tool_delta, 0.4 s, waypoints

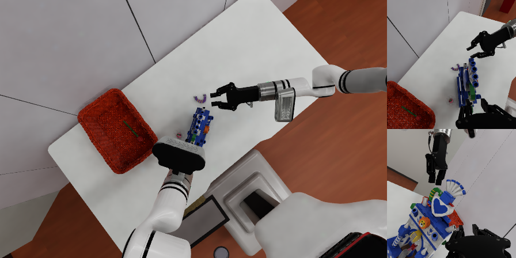R 67 604 152, -98 15 -11, -18 -61 77, 23. L -8 566 5, 16 86 49, 95 1 -32, 27. Camera 825, 0 100 9, 100 0 0

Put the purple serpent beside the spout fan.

R481492505505491470506 L500519488475511488501
